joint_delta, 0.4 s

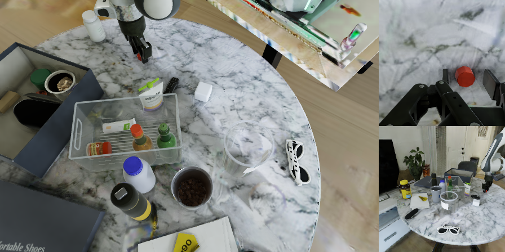R joints -13 37 -7 -127 19 164 -34, 482 -202 15, -1 0 -100, 6 100 0, 51. Camera 743 343 630, -30 -34 -89, -75 66 0

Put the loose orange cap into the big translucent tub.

R499501501502500499499460
